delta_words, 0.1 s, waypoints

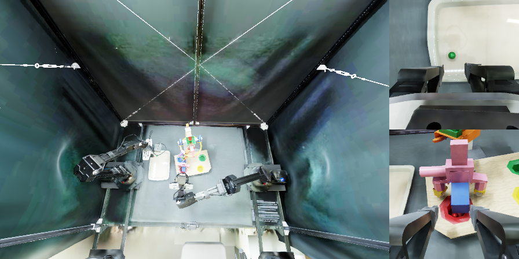R -60 1160 222, 0 47 88, 100 5 -3, 37. L -280 1177 372, 26 96 -2, -2 -2 -100, 28. Camera 1240, 2 90 44, 100 -2 0

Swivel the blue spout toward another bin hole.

R right 3 down 2 away 1 tipaway 1 ccw 1 open 1 L right 0 tipaway 0 open 1
